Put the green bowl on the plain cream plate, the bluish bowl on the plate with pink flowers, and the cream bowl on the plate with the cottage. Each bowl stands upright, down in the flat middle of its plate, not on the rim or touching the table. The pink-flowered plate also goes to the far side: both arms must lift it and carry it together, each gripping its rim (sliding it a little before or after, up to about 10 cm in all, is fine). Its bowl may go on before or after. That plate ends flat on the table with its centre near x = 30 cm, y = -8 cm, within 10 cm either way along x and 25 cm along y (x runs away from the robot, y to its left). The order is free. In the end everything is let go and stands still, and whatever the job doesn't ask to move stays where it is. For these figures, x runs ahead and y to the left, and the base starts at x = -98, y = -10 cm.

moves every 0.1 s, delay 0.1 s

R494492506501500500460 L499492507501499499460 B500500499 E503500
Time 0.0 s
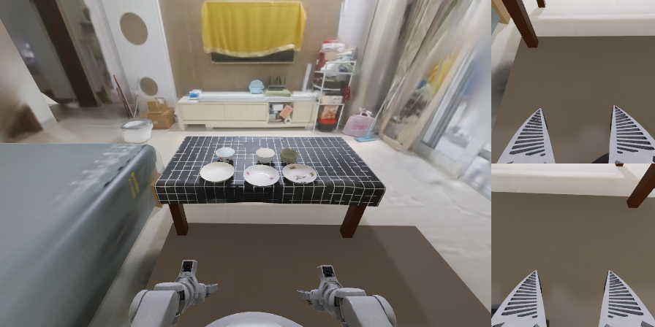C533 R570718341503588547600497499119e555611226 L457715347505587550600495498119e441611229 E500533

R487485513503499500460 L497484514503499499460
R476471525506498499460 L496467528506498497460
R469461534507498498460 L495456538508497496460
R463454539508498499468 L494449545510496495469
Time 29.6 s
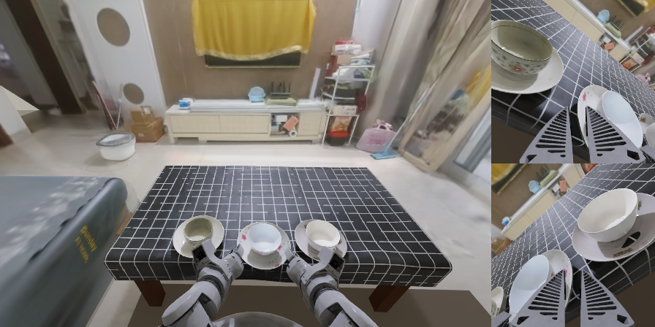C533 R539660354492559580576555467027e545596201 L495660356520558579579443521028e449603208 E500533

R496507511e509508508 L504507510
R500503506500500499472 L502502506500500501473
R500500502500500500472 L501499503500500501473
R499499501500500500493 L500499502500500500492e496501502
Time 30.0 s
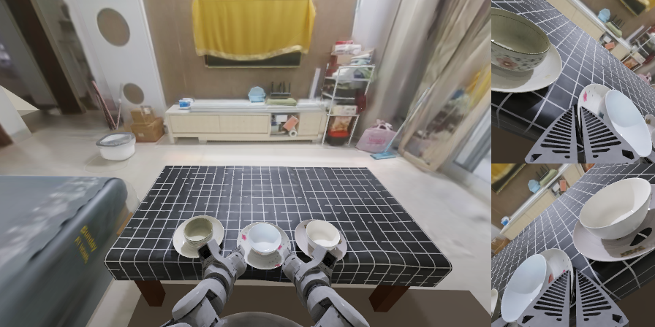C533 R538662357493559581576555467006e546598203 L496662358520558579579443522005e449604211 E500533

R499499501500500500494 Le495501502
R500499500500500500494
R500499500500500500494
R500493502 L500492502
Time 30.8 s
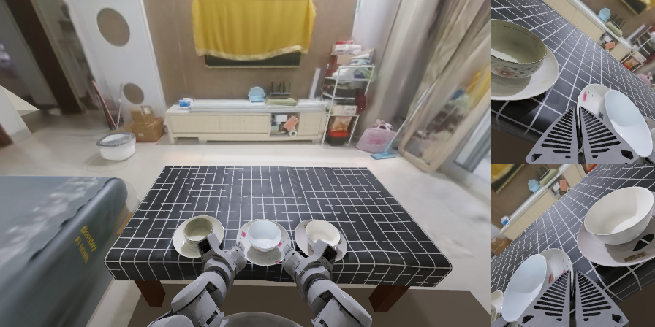C533 R538654358493560580577555466006e546598205 L496654360520559578580444522005e450605213 E500533

R501476507e505504505 L501475507
R501486504 L501485504e496502505
R500493503 L501492502e494501503
R500497502 L500496502
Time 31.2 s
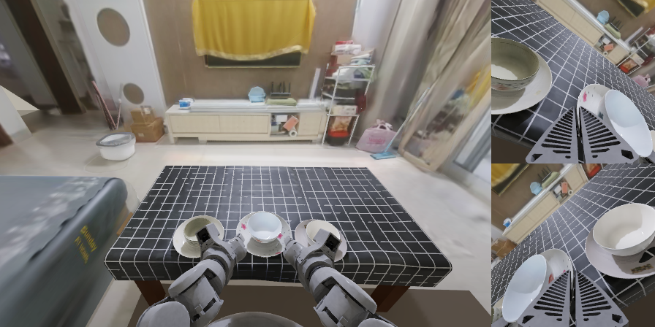C533 R538649359492559580576555466006e546599206 L495649361520559578580444522005e451606215 E500533

R500497502 L501496502
R501498501 L501496501
R501498501 L501496501
R501498501 L501496501
L501497501
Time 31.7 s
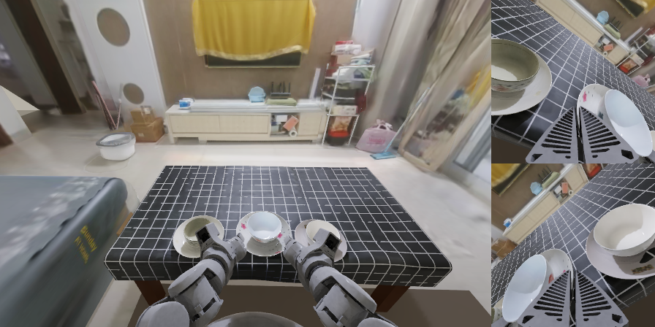C533 R538649359492559580576555467006e546600208 L495649361520559579580444522005e450606216 E500533

L501498501
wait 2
R499500509 L499499509
R498500518 L499499518
R497501533 L498501533
R496501545 L497501545
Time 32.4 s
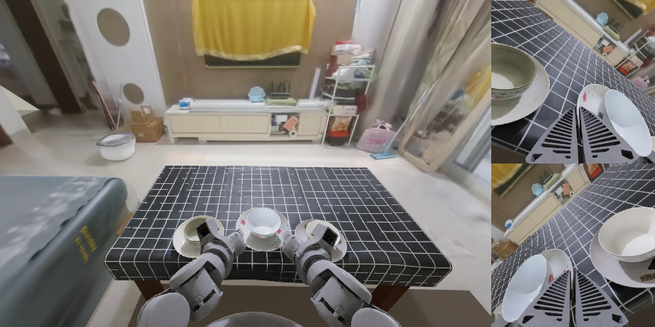C533 R537648367493559581576555467006e546602215 L495648368520558579579443522005e450607224 E500533

R495499557e499515559 L496499558
R494499564e501512565 L496499565e495504565
R494497568 L496498567e493499567
R494496569 L495496568
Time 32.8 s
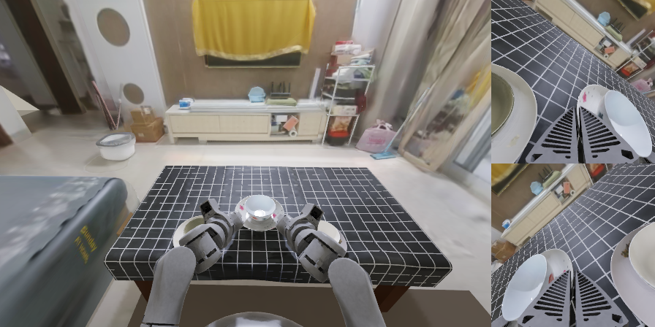C533 R535649390493559580577555467006e544606238 L493649392520559578579443522005e450609246 E500533

R494495568 L496496568
R494494568 L496495567
R494494564 L495495563
R494494559e505484555 L495495559
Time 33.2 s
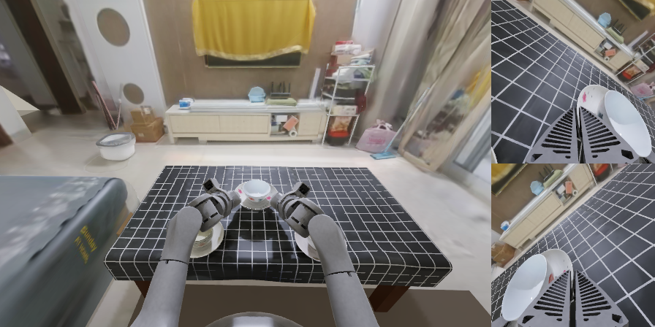C533 R532650418493560580576555466006e544602265 L490649420520559579579443522005e448603272 E500533

R495497553e507483549 L496498552
R496499549 L496500548
R496504542 L496505541
R496507537 L496509536
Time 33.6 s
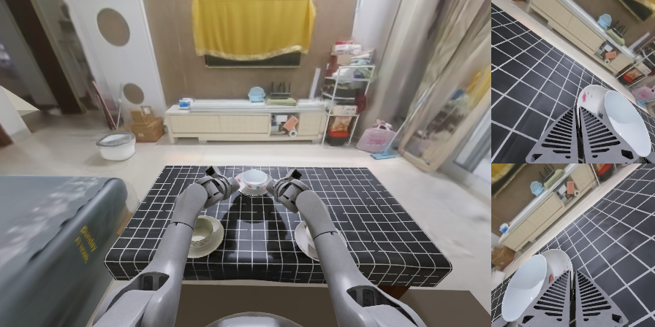C533 R531651435492559580576555466006e545596280 L489651437520558579579443522005e447595288 E500533

R498514525 L498515524
R498517516 L499519515
R499518507 L499520507
R499515502 L499517502
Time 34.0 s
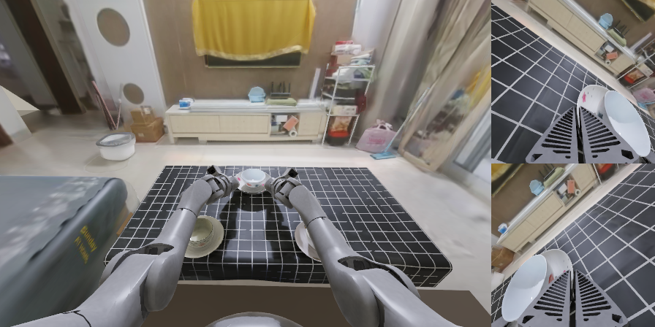C533 R531658442492559580576556466006e544590289 L489658444520558579579443522005e447587297 E500533

R498510500 L499512500
R498508500 L499509499
R498503501501500500522 L499505500500500501523
R499501500500500500522e504502500 L499503500500500501523
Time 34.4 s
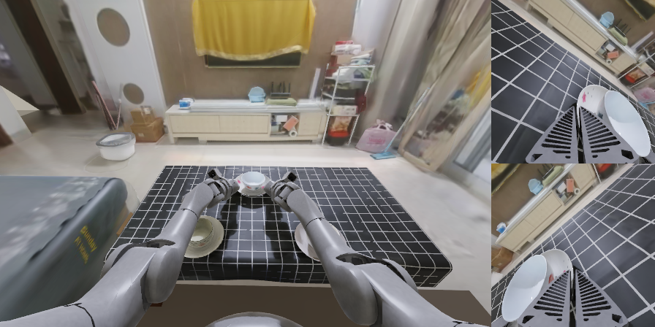C533 R531661442493559581576556466010e544589290 L488660444520558579579443522010e447586299 E500533

R498501499500499500517e504502499 L499503499500500501518
R504503499 L500506497
R502502499 L500506496
R501502499 L500507496
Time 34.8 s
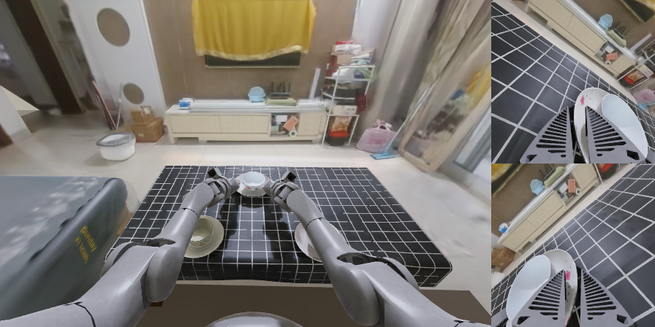C533 R530661443492558581576556467026e545590290 L488660445520557580579443521027e447586299 E500533

R499502499 L500505497
R502495494 L496497493
R505488489 L493489489
R510480479 L488480481
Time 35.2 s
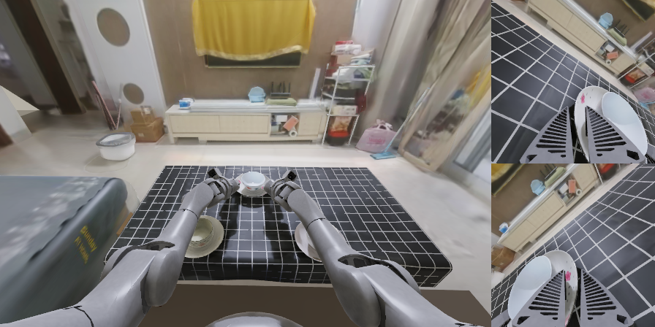C533 R531658441492558581576556468026e546592287 L487657443520557579580443521027e446589295 E500533

R513475472 L485475474
R512476464500500500533 L486475465500500500533
R511479459499500500533 L488478460500500500533
R507487465499500500517 L492487465499500500517e493517469
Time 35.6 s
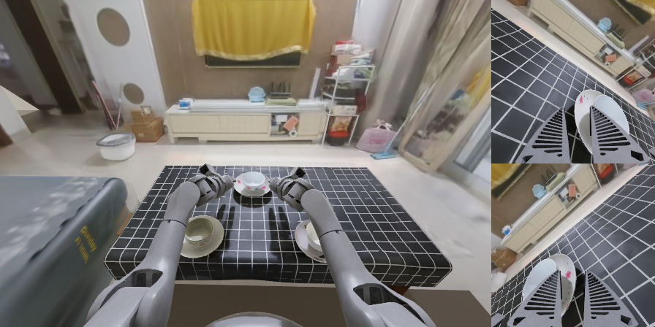C533 R536647428492558581576556467056e548599276 L482646431519557580579443521057e444597283 E500533

R505492475 L495493474e494511478
R502498486 L496497486
R501501494 L499500495
R500501498
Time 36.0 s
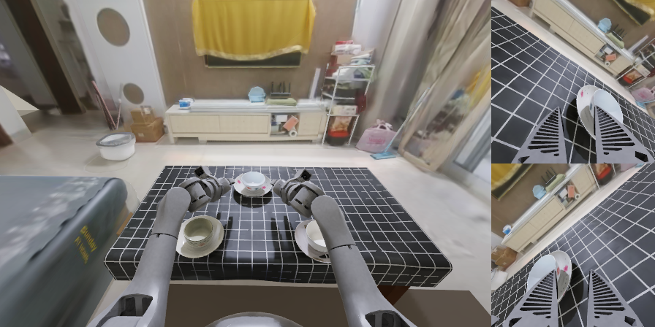C533 R537644422492558581577556467058e549603270 L481644425519558579580444522058e443601276 E500533

hold
hold
hold
hold
hold
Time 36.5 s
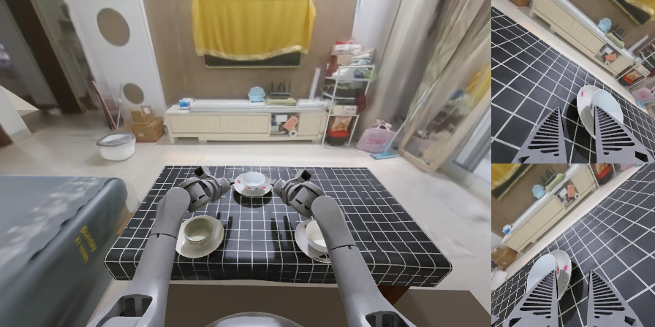C533 R537644422492558581576556467058e549603269 L481644425519558579580444522058e443601276 E500533

hold
hold
hold
hold
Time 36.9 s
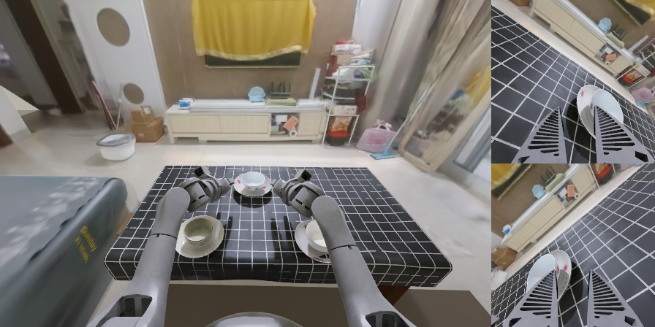C533 R537644422492558581576556467058e549603269 L481644425519558579580443522058e443601276 E500533

hold
hold
hold
hold
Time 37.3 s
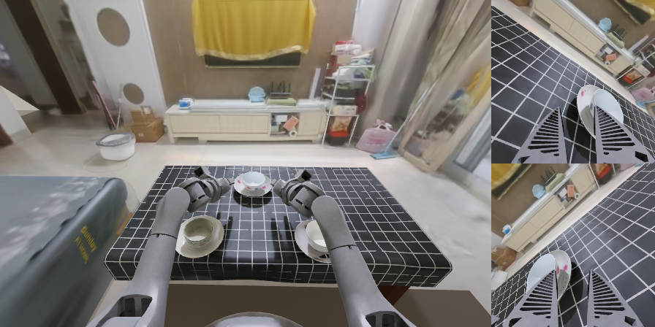C533 R537644422492558581576556467058e549603269 L481644425519558579580443522058e443601276 E500533

hold
hold
hold
hold
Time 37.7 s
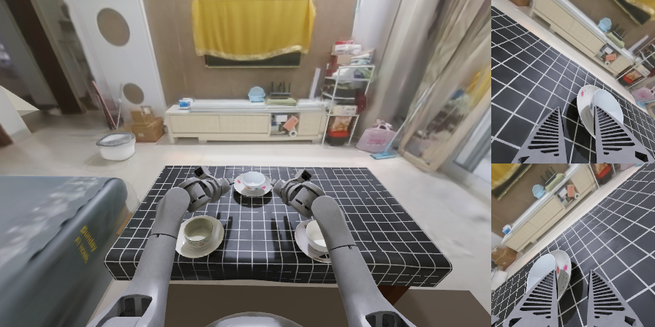C533 R537644422492558581576556467058e549603269 L481644425519558579580443522058e443601276 E500533

done
